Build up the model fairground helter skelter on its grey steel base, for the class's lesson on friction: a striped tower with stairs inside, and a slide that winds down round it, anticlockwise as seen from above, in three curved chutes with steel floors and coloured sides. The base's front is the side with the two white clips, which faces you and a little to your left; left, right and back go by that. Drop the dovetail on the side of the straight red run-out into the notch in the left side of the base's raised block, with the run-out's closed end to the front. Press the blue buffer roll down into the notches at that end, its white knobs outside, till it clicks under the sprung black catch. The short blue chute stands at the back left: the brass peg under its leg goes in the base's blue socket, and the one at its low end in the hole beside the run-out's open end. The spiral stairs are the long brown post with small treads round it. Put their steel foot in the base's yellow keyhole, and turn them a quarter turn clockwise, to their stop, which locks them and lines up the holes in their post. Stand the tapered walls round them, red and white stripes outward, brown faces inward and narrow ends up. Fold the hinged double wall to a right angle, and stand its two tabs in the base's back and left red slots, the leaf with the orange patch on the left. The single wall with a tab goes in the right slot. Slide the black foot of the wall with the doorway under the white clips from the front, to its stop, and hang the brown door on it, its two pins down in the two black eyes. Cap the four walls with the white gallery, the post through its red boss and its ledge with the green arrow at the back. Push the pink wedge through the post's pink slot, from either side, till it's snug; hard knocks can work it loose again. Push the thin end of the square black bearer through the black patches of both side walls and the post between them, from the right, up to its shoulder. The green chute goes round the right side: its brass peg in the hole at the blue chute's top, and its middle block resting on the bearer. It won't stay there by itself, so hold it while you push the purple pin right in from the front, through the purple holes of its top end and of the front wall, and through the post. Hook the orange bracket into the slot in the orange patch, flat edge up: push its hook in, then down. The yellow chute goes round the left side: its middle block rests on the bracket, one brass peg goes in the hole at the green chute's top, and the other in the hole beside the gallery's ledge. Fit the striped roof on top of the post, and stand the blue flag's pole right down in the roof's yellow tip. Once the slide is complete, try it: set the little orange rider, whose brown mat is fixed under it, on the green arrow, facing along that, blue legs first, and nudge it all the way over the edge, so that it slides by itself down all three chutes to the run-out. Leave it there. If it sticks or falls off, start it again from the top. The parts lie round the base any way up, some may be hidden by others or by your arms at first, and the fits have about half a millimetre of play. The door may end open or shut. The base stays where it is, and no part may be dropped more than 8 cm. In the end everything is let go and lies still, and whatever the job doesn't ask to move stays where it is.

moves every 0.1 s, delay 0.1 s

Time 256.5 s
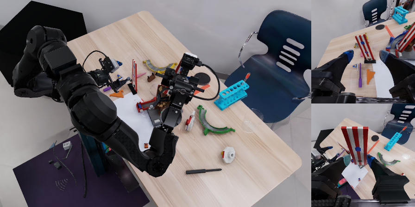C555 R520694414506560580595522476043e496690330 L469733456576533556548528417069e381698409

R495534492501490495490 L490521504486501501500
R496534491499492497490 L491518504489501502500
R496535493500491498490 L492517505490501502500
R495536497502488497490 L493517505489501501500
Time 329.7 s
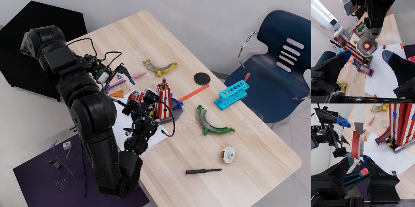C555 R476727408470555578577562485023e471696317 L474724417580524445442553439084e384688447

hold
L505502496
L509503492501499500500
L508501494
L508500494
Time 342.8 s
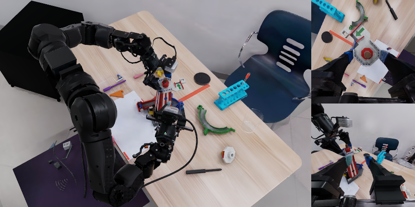C555 R518708398529500596596503471034e468691310 L511722425547585476455500411066e436682457

L500500500
L500500500500500500490
hold
hold
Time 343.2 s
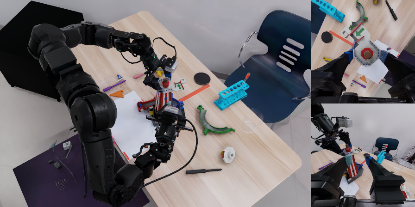C555 R518708398529500596596503471034e468691310 L511722425547585476456500410066e436682457

L500498501
L501495501
L501496500
L500497500
L501497499
L501497500
L501497500
L501497500
L501497500
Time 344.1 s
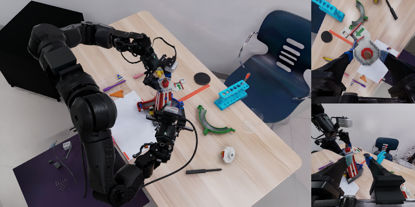C555 R518708398529500596596503471034e468691310 L511722425547585476456499410066e436682457

L501498500
hold
hold
L500502500
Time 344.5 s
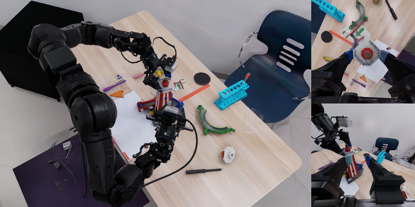C555 R518708398529500596596503471034e468691310 L511721425547585476456499410066e437682457

L499506501
L499506500
L499507499
L500507499
L500508499
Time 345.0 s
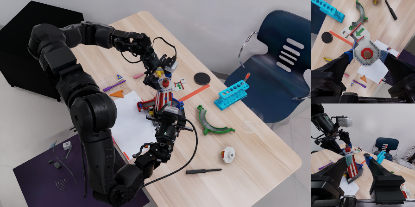C555 R518708398529500596596503471034e468691310 L511722425547585476455500411066e436682457

L499508499
L500500500
hold
hold
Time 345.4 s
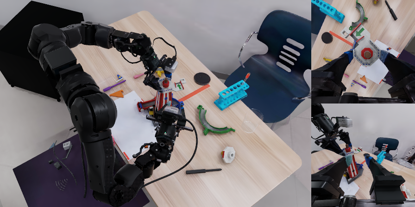C555 R518708398529500596596503471034e468691310 L511722425548585476455500411066e436682457

L499502499
L499504499
L499505499
L498504498
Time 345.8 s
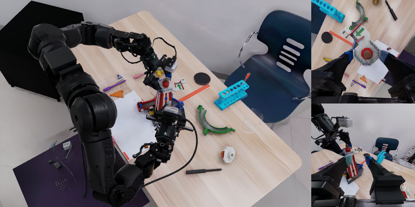C555 R518708398529500596596503471034e468691310 L511722425548585476455500411066e436682457

L498503498
L500502498
L502502499
L502502501
L502502502
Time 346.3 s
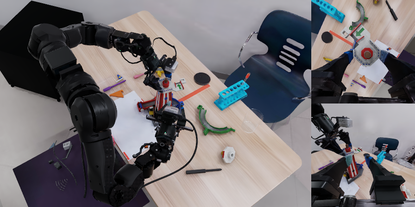C555 R518708398529500596596503471034e468691310 L511722425547585476456500410066e437682457

L499503502
L497504502500499500490
L498503500
L501503499
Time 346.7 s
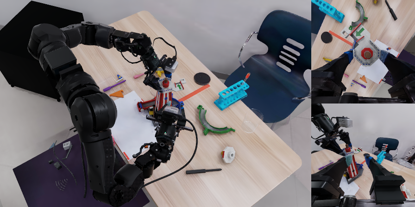C555 R518708398529500596596503471034e468691310 L511722425547585476455499411066e437682457

L500505499
L499506499
L499507499
L499509499
L500500500
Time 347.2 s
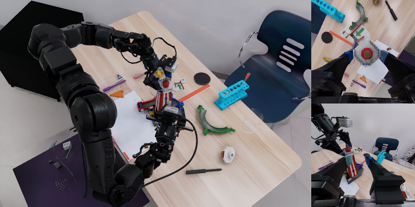C555 R518708398529500596596503471034e468691310 L511722425548584476455500410066e436682457

L500500500
hold
L499502499
L499503499
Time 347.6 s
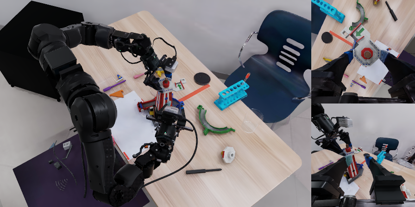C555 R518708398529500596596503471034e468691310 L511722425548584476456500410066e436682457

L498505499
L497505500
L496504501
L497503499
L498504497
L500503498
L502502499
L501502501
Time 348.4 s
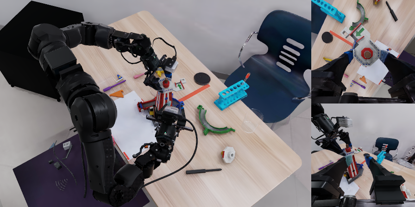C555 R518708398529500596596503471034e468691310 L512722425548584476456500410066e436682457

L500502504
L499503502
L498504501
L498505500
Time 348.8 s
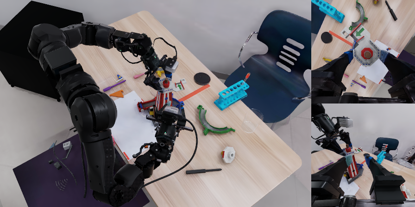C555 R518708398529500596596503471034e468691310 L512722425547585476455499411066e437682457

L499506500
L499508499
L499509499e498507496
L500500500
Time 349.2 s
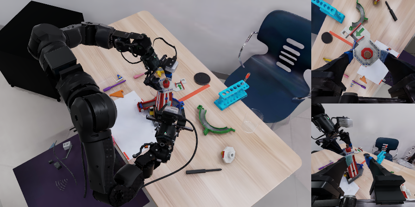C555 R518708398529500596596503471034e468691310 L512722425548584476455500410066e437682457

L500500500500500500490
hold
hold
hold
